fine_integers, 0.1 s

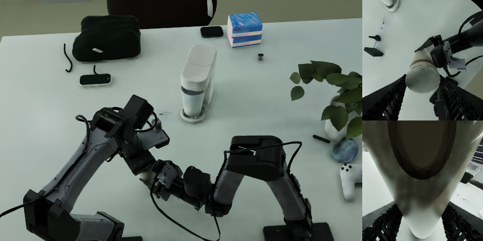R 203 151 93, 62 78 -9, 77 -57 30, 64. L 162 168 213, 27 -18 -94, -87 -47 -16, 64. Camera -509 113 1123, 66 -6 -75, -8 -100 0
20338,15142,9299,-16927,-11750,-18080,6350,16241,16845,21252,26341,-16021,5213,6401

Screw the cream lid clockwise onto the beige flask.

20253,15180,9310,-16835,-11757,-17932,2247,16384,16724,20654,24360,-19666,5085,5713
